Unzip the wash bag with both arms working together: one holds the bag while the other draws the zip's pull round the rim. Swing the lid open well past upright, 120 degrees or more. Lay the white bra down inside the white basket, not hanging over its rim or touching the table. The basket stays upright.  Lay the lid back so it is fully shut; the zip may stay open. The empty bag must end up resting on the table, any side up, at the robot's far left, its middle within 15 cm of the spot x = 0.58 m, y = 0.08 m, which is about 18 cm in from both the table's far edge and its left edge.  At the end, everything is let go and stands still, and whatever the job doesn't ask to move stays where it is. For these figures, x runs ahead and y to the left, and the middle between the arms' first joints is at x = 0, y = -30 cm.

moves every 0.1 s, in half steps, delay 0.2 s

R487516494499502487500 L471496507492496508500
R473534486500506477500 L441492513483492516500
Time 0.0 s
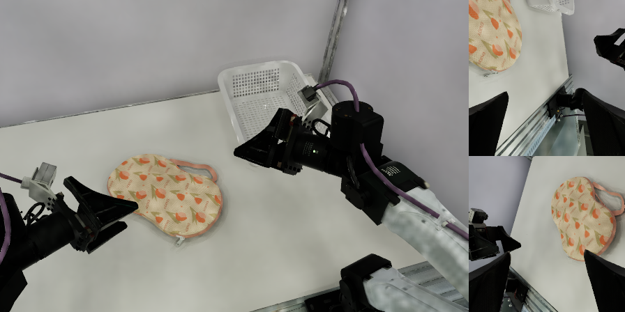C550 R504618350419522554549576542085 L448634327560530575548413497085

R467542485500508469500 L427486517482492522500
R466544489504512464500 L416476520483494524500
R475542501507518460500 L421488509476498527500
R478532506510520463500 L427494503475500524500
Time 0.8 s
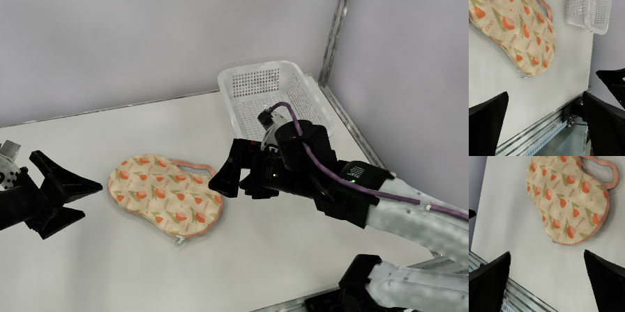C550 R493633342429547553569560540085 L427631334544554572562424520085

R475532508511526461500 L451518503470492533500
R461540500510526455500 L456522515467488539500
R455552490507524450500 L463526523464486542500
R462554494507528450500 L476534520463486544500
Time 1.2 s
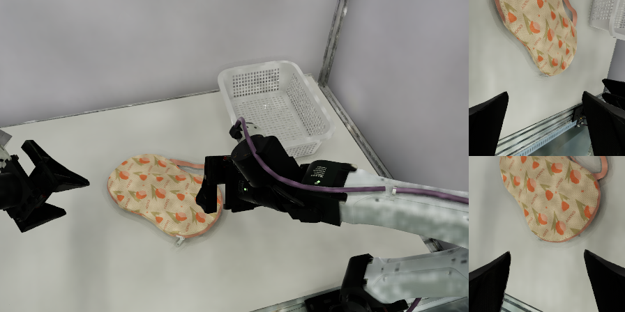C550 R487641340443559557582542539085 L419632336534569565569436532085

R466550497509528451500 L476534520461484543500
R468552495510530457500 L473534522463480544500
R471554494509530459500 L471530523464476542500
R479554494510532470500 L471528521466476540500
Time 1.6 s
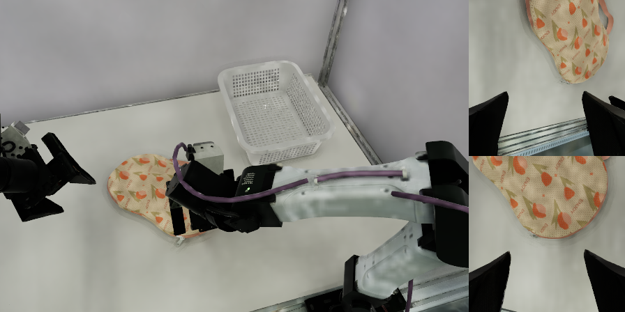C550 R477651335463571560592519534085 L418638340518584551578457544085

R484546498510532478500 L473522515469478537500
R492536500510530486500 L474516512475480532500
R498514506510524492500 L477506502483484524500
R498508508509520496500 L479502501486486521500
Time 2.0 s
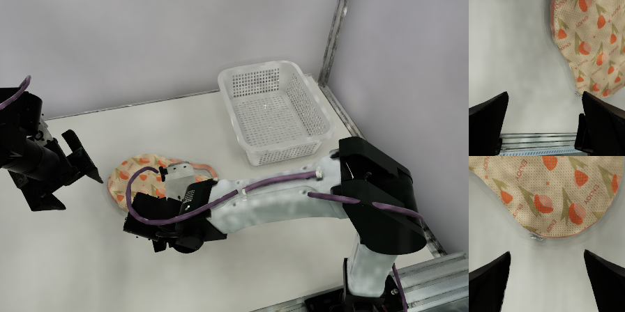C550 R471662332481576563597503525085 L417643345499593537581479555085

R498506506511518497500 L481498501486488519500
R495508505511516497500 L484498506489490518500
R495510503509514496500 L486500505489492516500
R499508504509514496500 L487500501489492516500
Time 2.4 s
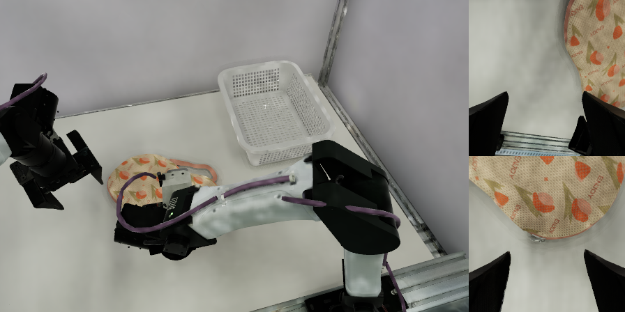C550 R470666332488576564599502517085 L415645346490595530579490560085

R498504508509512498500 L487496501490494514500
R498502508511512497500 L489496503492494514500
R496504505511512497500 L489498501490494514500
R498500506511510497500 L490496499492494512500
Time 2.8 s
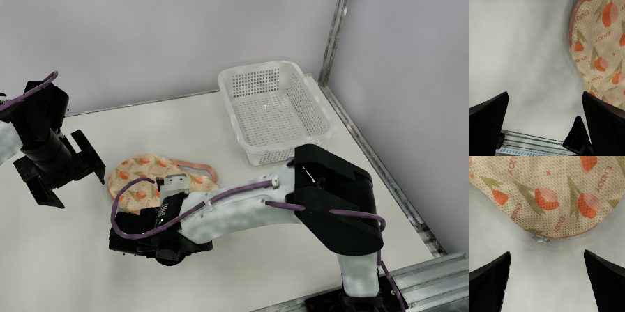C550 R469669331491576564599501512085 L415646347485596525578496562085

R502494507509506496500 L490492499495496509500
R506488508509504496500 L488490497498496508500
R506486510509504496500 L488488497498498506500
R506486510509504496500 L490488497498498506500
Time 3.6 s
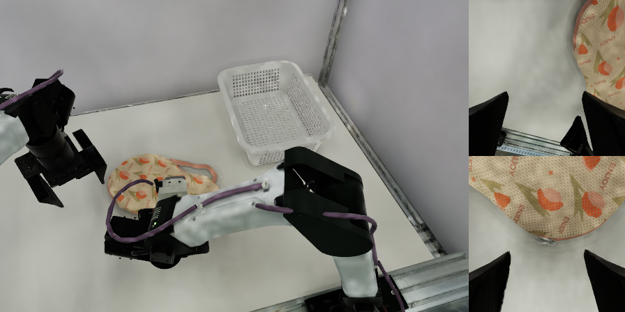C550 R467670332493575566600501509085 L414646347480596522577501564085

R502502501
hold
hold
hold
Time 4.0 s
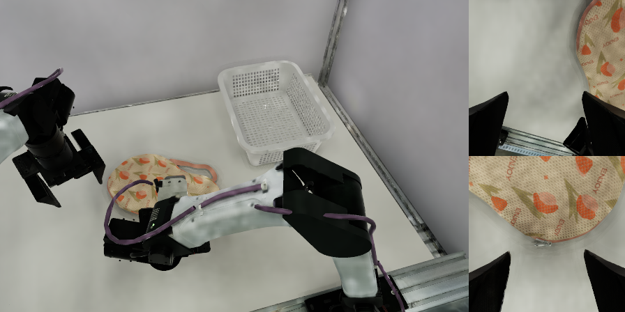C550 R468670332495573568600499508085 L413646347479596521577503564085

hold
R502512494499500502460
R505524489499500502460
R507528489499500502460
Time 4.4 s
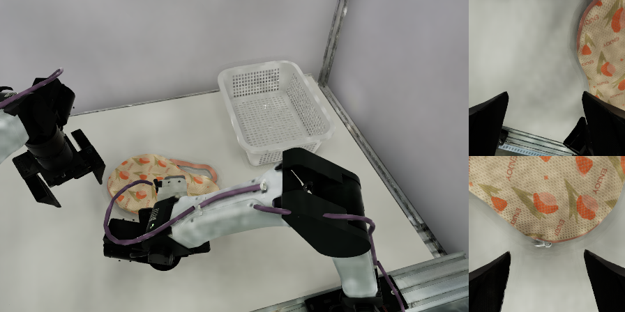C550 R468670332495573568600499508079 L413646347479596521577503564085

R512534495498500499480
R512536503499500498485
R509534506498500499494
R508534510
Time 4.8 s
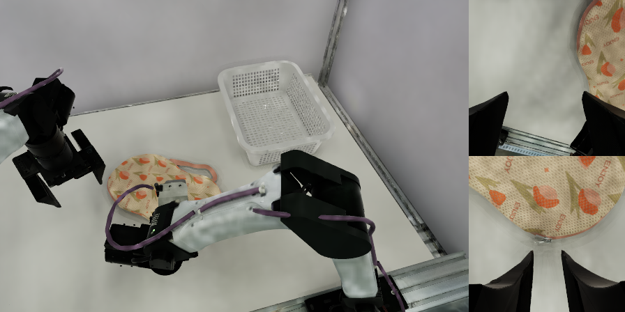C550 R468671331495573568600500508030 L413646347479596521577503564085

R509532513
R509532513
R511530513
R513526512
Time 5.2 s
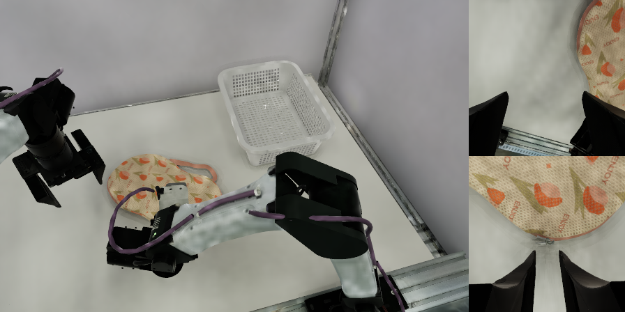C550 R468674331494573568600501508028 L413646347479596521577503564085

R513520512
R512518509
R514518508
R514518508
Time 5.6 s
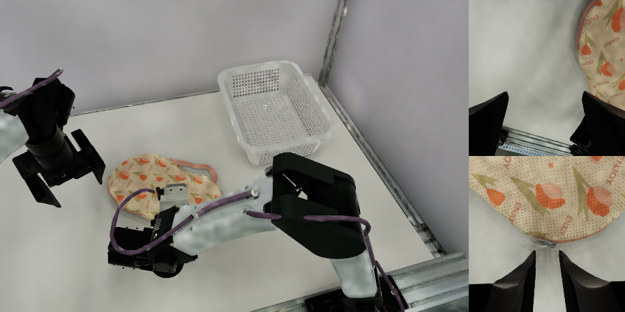C550 R467675331493572569600502508028 L413646347479596521577503564085

R514516508
R507510504
R502506499
R497502495
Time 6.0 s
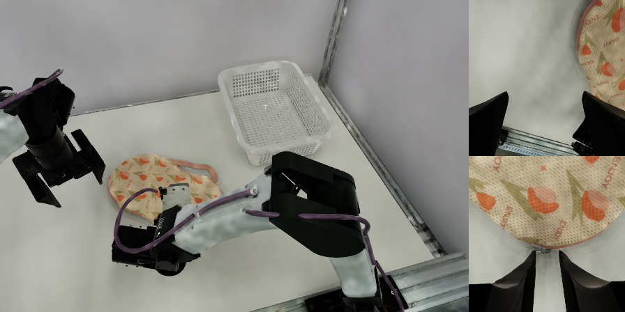C550 R469677333495572569600500508028 L413646347479596521577503564085

R497502495
R499502496
R499502496
hold
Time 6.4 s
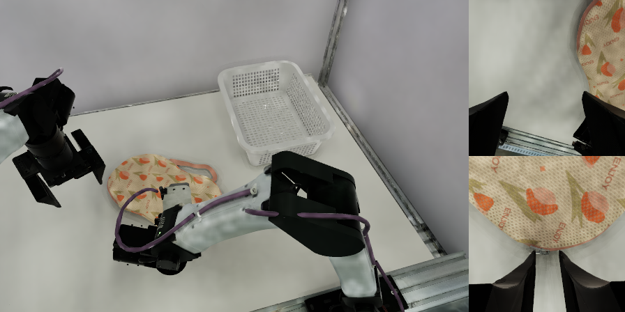C550 R469677333494573568600499509028 L413646347479596521577503564085

R501500498500500500472
R501500498500500500472
R501500498502500501483
R501500498500500500490
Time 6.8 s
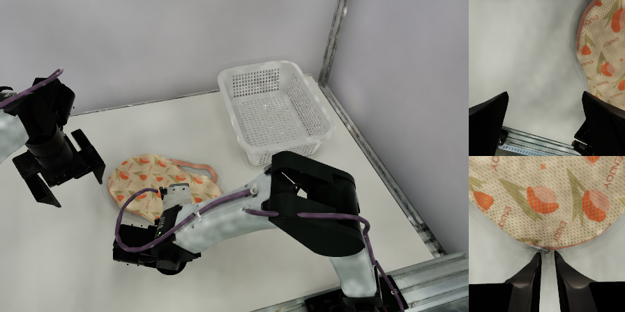C550 R469677333494573568600500509014 L413646347479596521577503564085

R501500498501500498490
R502500501501502498490
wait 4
R490498485502506501490 L529508502497488497500
R478498465502510501490 L558518501496478493500
R478498461502510501490 L566520501494474492500
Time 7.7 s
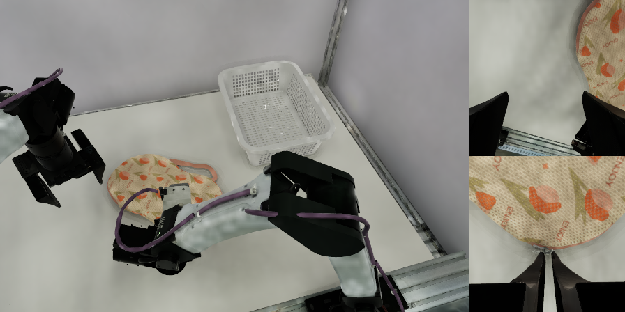C550 R469677333495573568600500508011 L413646347479595521576503565085

R472498449499510502490 L574524493490468491500
R475498441498512501490 L572522493488462491500
R475496448497514503490 L563518490488464491500
R475498446497514503490 L568526487488466492500
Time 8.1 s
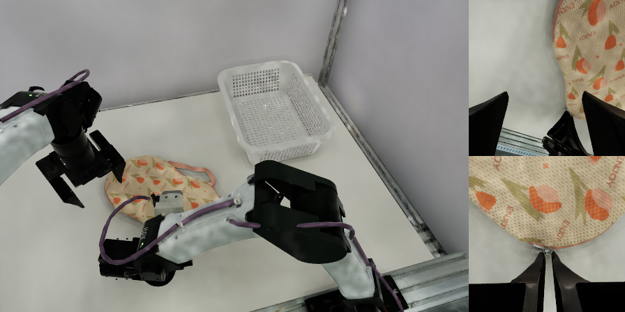C550 R465678328498572570600499504011 L424649349481596518570501571085

R481498447497514503490 L564528484488468492500
R481498449495514503490 L559528487488470492500
R486498461495510503490 L539518486489478495500
R495498474495508503490 L528518489490482497500
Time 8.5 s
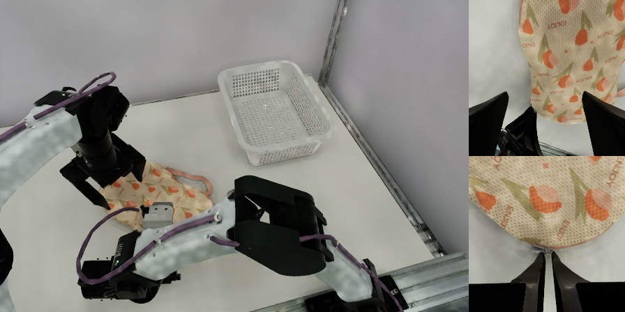C550 R461678322502571570600498498011 L435653350483598513560500580085

R500498484495504503490 L522516489492486500500
R500498485 L522516489492490500500
R500498485 L522518487492492500500
R500498485 L518516488494494500500
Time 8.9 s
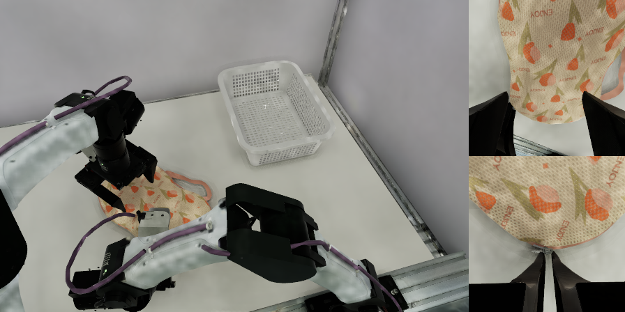C550 R460678320504571570600499495011 L441657351484598510553500585085

R500498485 L513512491494494500500
R499498487 L513512491496496501500
R498498491 L512512493494496500500
R497498495 L512512493496496501500
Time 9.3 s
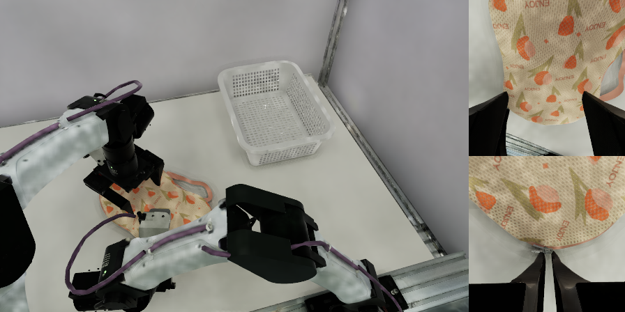C550 R460678319505572570600499494011 L444659350484598508552501586085

R497498495 L508510494
R497498497 L504506493
R497498497 L500502492
L498502491
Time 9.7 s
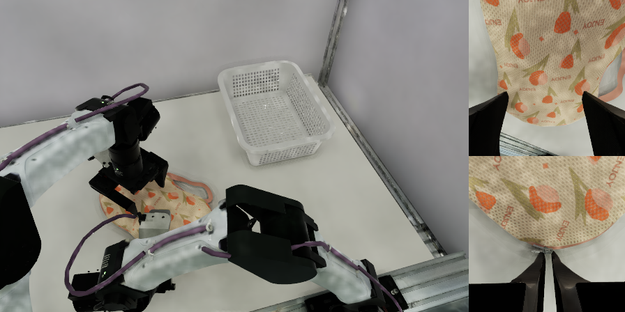C550 R460678318505572569600499494011 L446661350484598507551502586085

L496502491
L496502491
L498502491
L498502493
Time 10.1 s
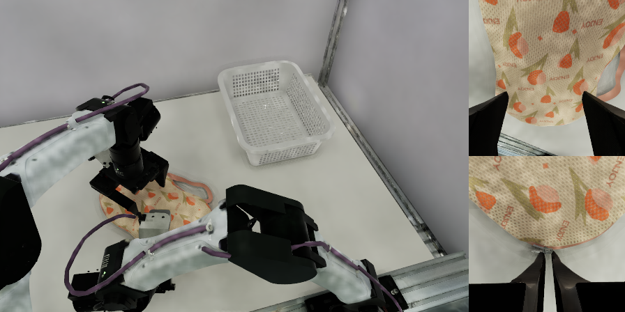C550 R460678318505572569600499494011 L446661351484598507550502587085

L498502493
L498502493
L498502493
L498502493
L498502493
L497502495
L499502496
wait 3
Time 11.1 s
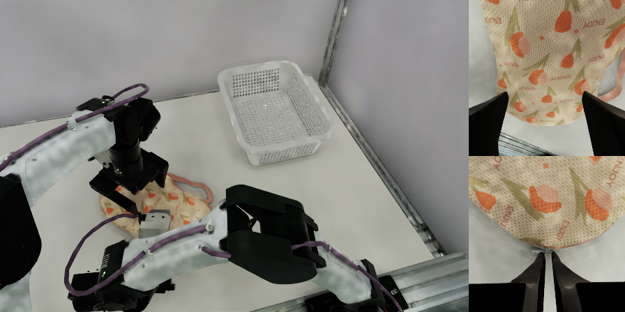C550 R460678318505572569600499494011 L446661350484598507550502587085

hold
L501516498
L500532500
L500540500
L502540509
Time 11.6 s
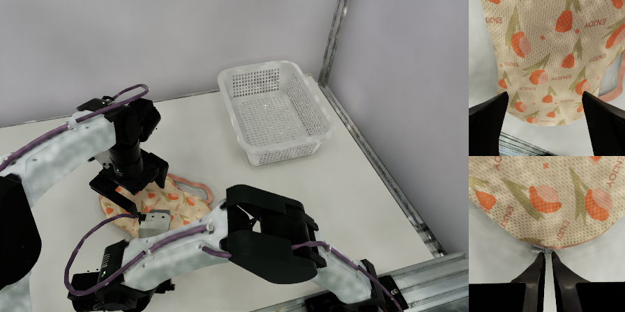C550 R460677318505573568600499494011 L446661349483598505550504587085

L504536516507500498500
L505534520507500496500
L505538520507500496500
L505544520507500496500
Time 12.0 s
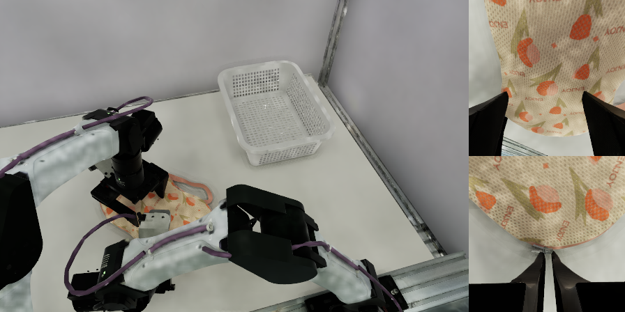C550 R460678318504573568600499494011 L445667347482598503550507586085

R512500501502494501490 L502556515
R523500500502486501490 L498564508
R535500501502478499490 L493560496
R537500502502474499490 L490560491493500504500
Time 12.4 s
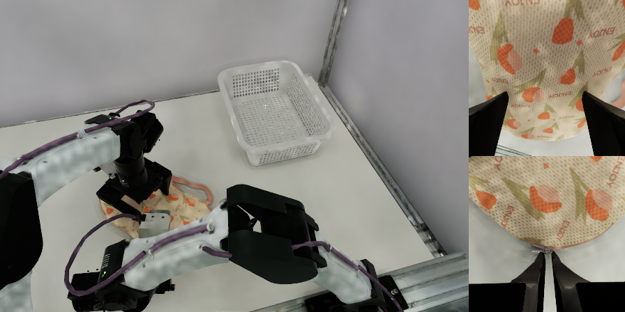C550 R460678318503573568600500495011 L447669350486599508550500587085

R539498502502472499490 L490560491492500506500
R540498505502472499490 L490558491492500506500
R540498507502470499490 L490558491492500506500
R537498508502468499490 L489558493492500506500
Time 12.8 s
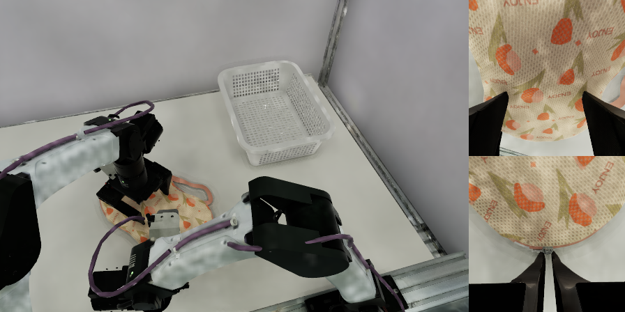C550 R465678318494573568600501508011 L447670351486599509550499587085

R536498512502466499490 L489558493492500506500
R533498515501464496490 L489558495492500506500
R530498519501462496490 L489558495492500506500
R532498519501462496490 L489558495492500506500
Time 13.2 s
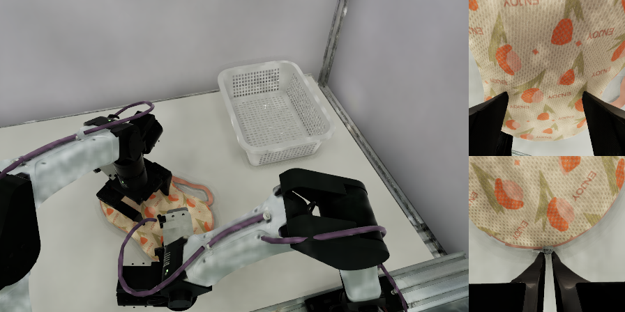C550 R471678319484573567598501522011 L448670350487599509550499587085

R535498522501458496490 L489558495492500506500
R535498524502456494490 L489558495492500506500
R531498529502454494490 L489558495492500506500
R532498534504452495490 L488558497494500507500
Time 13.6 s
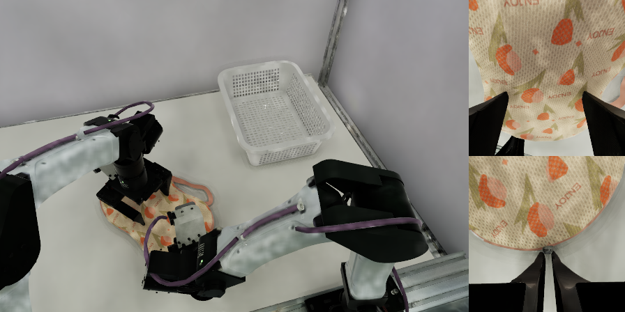C550 R476678321473573563592502538011 L448670350487599509550499587085

R535498539505450495490 L486558496494500507500
R535498541505448495490 L486558496494500507500
R529498539505450495490 L486558496494500509500
R526498542507452496490 L486558498494500509500
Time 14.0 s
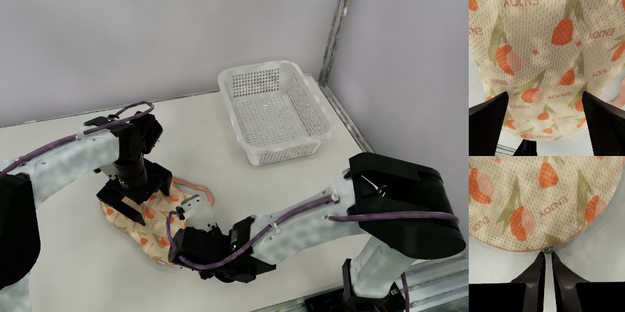C550 R481678325460574554582503557011 L448670350487599508550499587085

R522498541507454496490 L486558498494500509500
R518498542507456498490 L486558498494500509500
R516498542507456498490 L486558498494500509500
R515498544509458498490 L486558498494500509500
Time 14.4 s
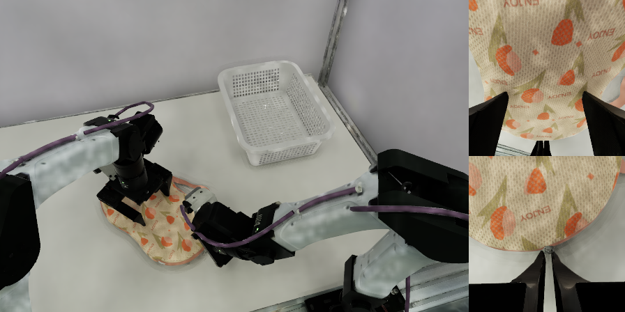C550 R485678330449575543568504574011 L448670350488599508550499587085

R513498545508458500490 L486558498494500509500
R509498544508458502490 L486558498494500509500
R506498545508456502490 L486560498494500509500
R505500549510456503491 L486562498494500509500
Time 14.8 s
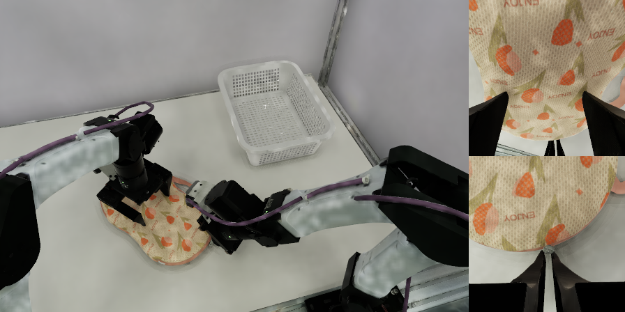C550 R487678335443576531552504585010 L448670350488599508550499587085

R501500556510456503491 L484572498494500509500
R500498560508454500491 L484580498494500509500
R495498563508452500491 L484578498494500509500
R491498562508452500491 L485576500495500509500
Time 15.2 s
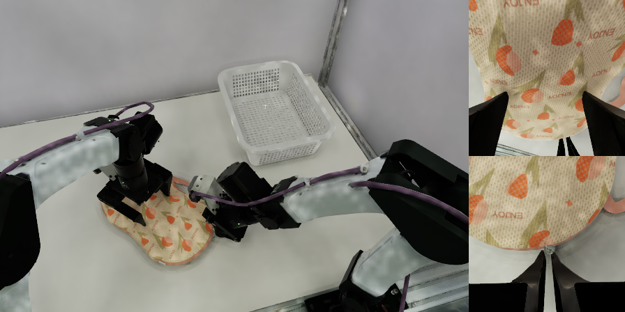C550 R488678339436574520536505593010 L448670350488599508550499587085

R486498558508450502491 L485574500495500509500
R480498557505450504491 L485574500495500509500
R485498541505462504491 L485564502494500509500
R487498525505476505491 L485554500494500509500
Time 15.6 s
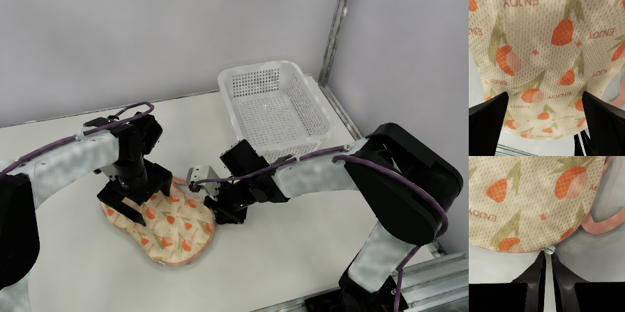C550 R487678348434575505513504599010 L448670350488599509550498587085

R492498514505488505491 L485544500494500509500
R494498513503492505491 L484538498493500511500
R495498511501494504491 L484532498493500511500
R495500509501496504491 L484528498493500511500
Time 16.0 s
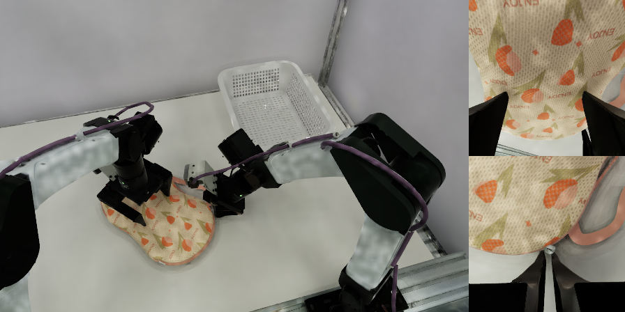C550 R486678351434575499502503600010 L448670350488599509550498587085

R494500507499496504491 L484524500494500509500
R495500505 L485518500495500509500
R495500505 L485512502495500509500
L485508502495500509500
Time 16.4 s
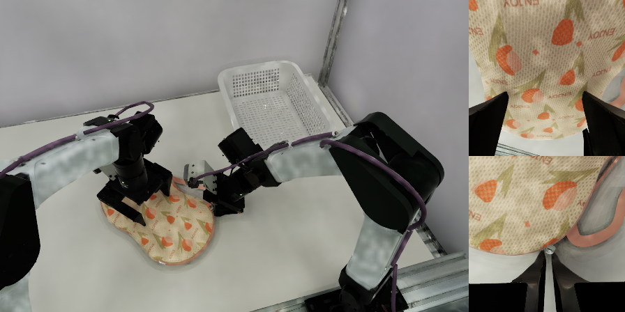C550 R486677352433575498499502600010 L448670350488599508550499587085

L485510502495500509500
L485510502496500507500
L487510503498500508500
L487510503498500508500
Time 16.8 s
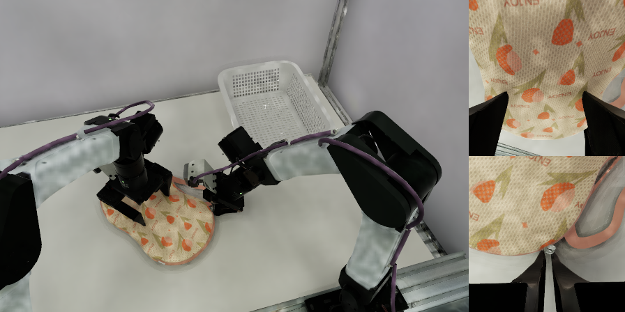C550 R486677353433574497498502600010 L448669350487599507550500587085

L487510501498500508500
L487510503498500508500
L487510503498500508500
L487510501498500508500
L489510501498500506500
L490510499498500506500
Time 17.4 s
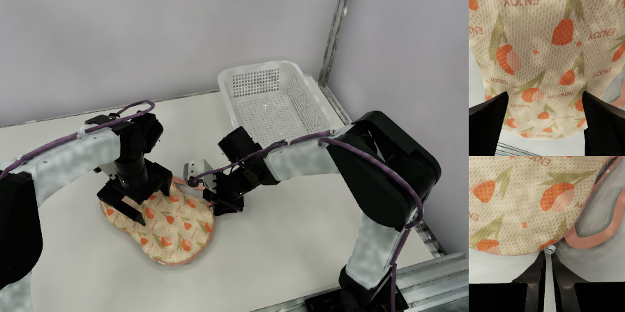C550 R485677353433574497498502600010 L448669350487599507550501587085

L490510499498500506500
L492508500498500506500
L492508500
L492510498
L492510498
L492510498
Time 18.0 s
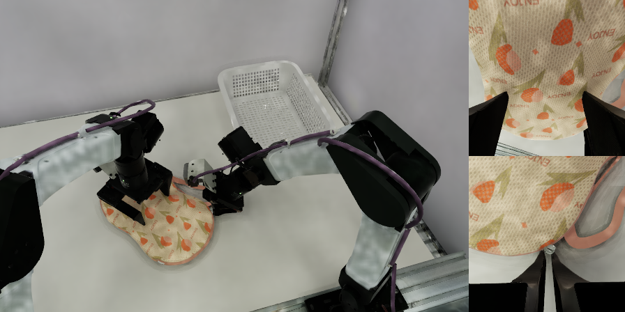C550 R485677353433574497499503600010 L448669350486599506550501587085

L492510500
L492510500
L492484498
L492458498
L492436498
L492418498
R501500480502516501491 L498426499504502499500
R498500460502530501491 L499444502505506495500
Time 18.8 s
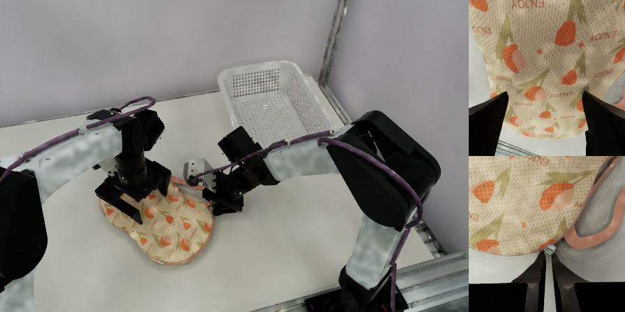C550 R485677353432574497499503600010 L446667350483598504550505587085

R496502445502544499491 L499464498505508495500
R495500434501552496491 L499468502506510493500
R492500444501558496491 L498470506508510492500
R493502457502562499491 L498470508508510492500
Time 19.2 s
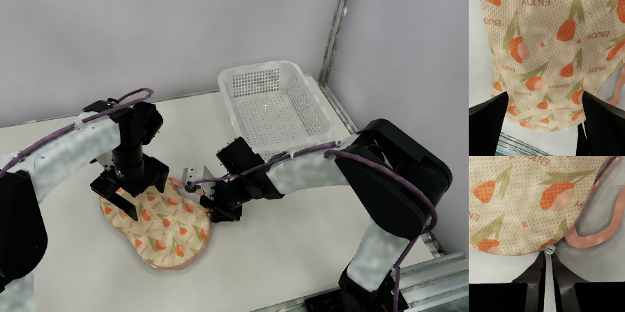C550 R484677346432573504509503600010 L445663349481598502551508585085

R495502465502564499491 L496470507510508492500
R496502470502566499491 L494472509510508492500
R495502472505566497491 L494472509510508492500
R495502474505566497491 L493472511513508491500
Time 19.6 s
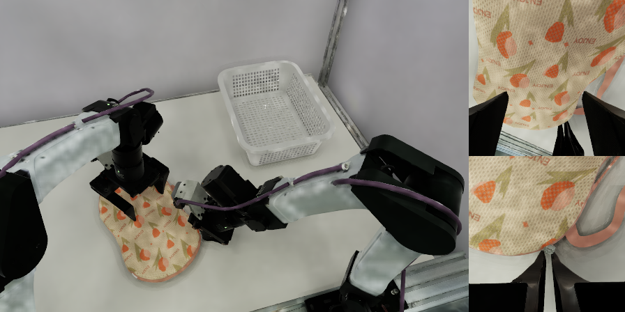C550 R479677336435574517530504595010 L445663349480598502555509583085

R492502475505568497491 L492472512513508491500
R487502478505570497491 L494472515515508490500
R478502482505572495491 L495466517515508490500
R478502483507574496491 L495466517517508490500
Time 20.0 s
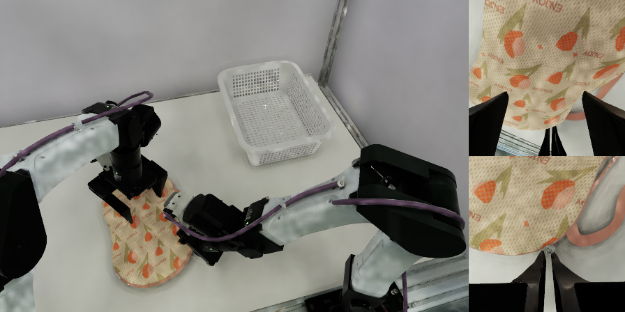C550 R475677327441574532551504586010 L443665347480598501558511581085

R480502488508574494491 L497464518517510490500
R486504492508576492491 L497464518517510490500
R488504497509574490491 L497460520518510488500
R492504500511572491491 L495460519518508488500
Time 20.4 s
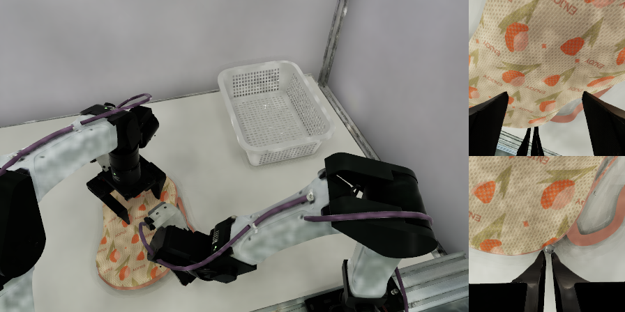C550 R466677319450574545571506570010 L442666347479598501561512578085

R497504503511568489491 L495460519518508488500
R502504507514564487491 L497460518520508489500
R506504510514560485491 L499458518520508489500
R511504511515554483491 L499458518520508489500
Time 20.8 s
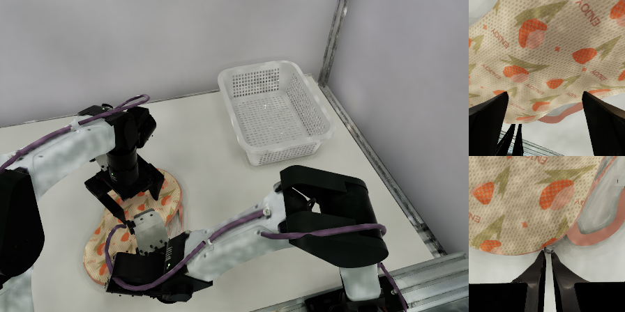C550 R456677314464576555588508547010 L440666347479598501564513575085

R527504516517540484491 L501456521520506489500
R533504517517534482491 L499456520520506489500
R536504518516530479491 L499458518520506489500
R526502518516528479491 L499458518520506489500
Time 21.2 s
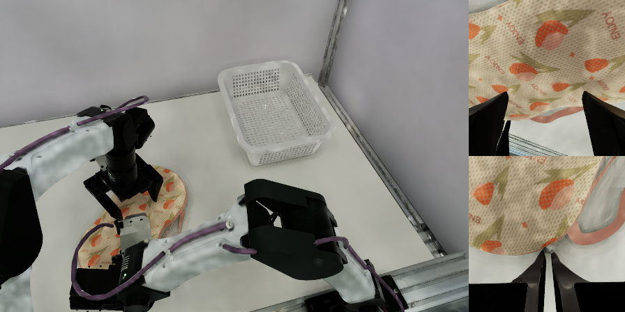C550 R449677313476576560596509527010 L439667347480598501567513573085

R532504519518522480491 L501456519520504489500
R535504518518518480491 L502456521520504489500
R537504516518516480491 L502456521520504489500
R531504515516516479491 L501456521520504489500
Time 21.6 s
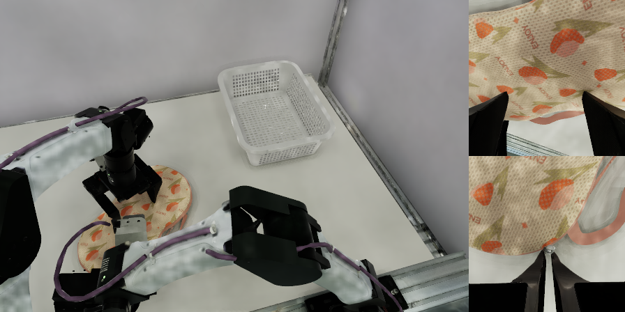C550 R447677312483577562598509515010 L439667347480598502569513571085

R529504514516516479491 L501456519520504489500
R533504515516512479491 L502458517518502488500
R539504517517508478491 L506466514515502490500
R543504516517504478491 L507472512513500491500
